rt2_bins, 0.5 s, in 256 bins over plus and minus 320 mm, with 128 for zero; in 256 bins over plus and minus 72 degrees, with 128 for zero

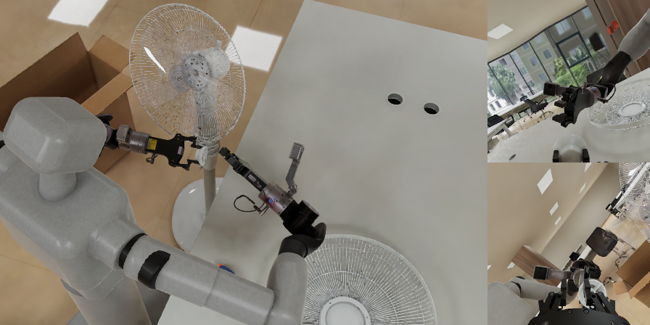R 386 -130 299, 6 96 27, 57 19 -80, 23. L 358 -46 255, 35 -93 3, -83 -33 -45, 33. Camera -286 -682 1505, 46 34 -82, 59 -80 0

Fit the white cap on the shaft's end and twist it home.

0 128 128 128 128 128 128 177 133 130 139 90 159 139 255
